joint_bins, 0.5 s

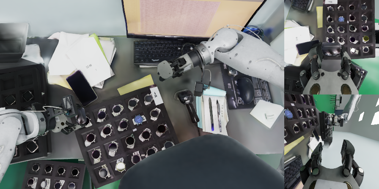R joints 4 -39 -21 -71 -97 21 -72, 439 -130 268, -12 98 -17, -3 17 98, 63. L joints 17 -29 -7 -87 46 -56 -5, 421 191 162, 4 -72 -69, -100 -2 -4, 56. Camera 188 28 1002, 27 -10 -96, -33 -94 0

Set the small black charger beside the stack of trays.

128 128 128 128 128 128 128 135 99 131 157 127 123 124 86 89
